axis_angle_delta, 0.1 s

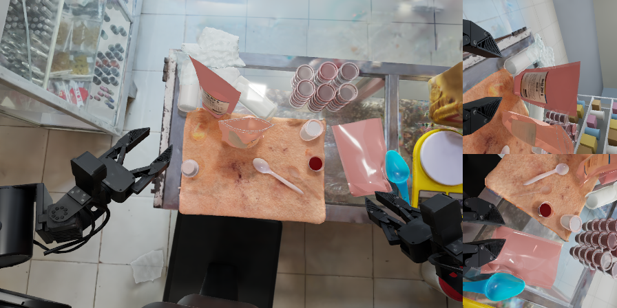R 261 -315 103, 43 30 -85, 61 -79 3, 22. L 316 198 127, 76 -40 -52, -46 -89 1, 62. Camera 228 15 773, 13 2 -99, 16 -99 0

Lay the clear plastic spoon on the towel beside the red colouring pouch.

right position: 0.3 6.4 -0.7; rotation: -0.47 0.54 0.70 12.3; gripper: 2.2
left position: 2.0 5.9 -0.1; rotation: 0.07 -0.86 0.51 1.8; gripper: 6.2
